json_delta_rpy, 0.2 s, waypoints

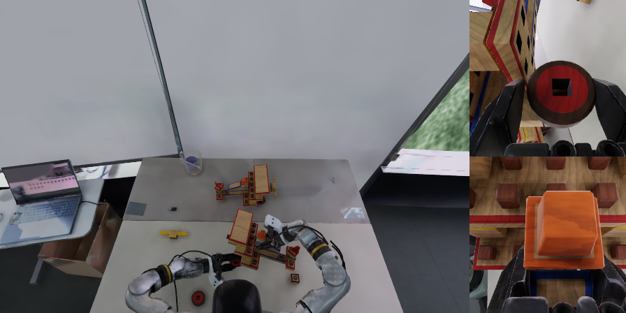R 283 -95 176, -4 79 -61, 91 -23 -35, 31. L 236 -1 128, 19 -94 -28, -30 22 -93, 51. Camera -67 -1 1086, 65 -1 -76, -3 -100 -2

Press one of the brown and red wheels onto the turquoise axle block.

{"right": {"position": {"x": 0.0, "y": -0.1, "z": -0.1}, "rotation": {"roll": 0.0, "pitch": 0.1, "yaw": 0.0}, "grip": 0.00}, "left": {"position": {"x": 0.2, "y": 1.4, "z": -1.8}, "grip": 0.13}}
